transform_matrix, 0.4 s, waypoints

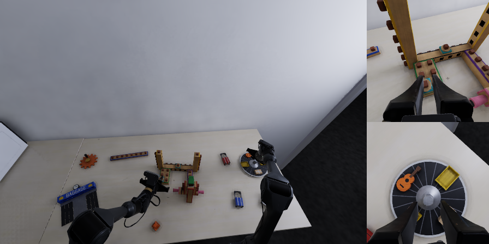R 466 -512 90, 29 -24 -93, -66 -76 -1, 34. L 346 108 108, 79 -30 -54, -34 -94 3, 14. Camera -40 7 971, 69 -4 -72, -3 -100 2
right matrix: 0.696 -0.655 0.293 0.466 -0.610 -0.755 -0.239 -0.512 0.377 -0.012 -0.926 0.090; gripper: 0.034
left matrix: 0.513 -0.343 0.787 0.346 -0.160 -0.939 -0.304 0.108 0.843 0.030 -0.537 0.108; gripper: 0.014

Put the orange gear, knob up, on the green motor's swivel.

right matrix: 0.702 -0.652 0.287 0.466 -0.607 -0.758 -0.237 -0.511 0.372 -0.008 -0.928 0.085
left matrix: 0.613 -0.396 0.684 0.336 -0.203 -0.915 -0.349 0.130 0.764 0.075 -0.641 0.170
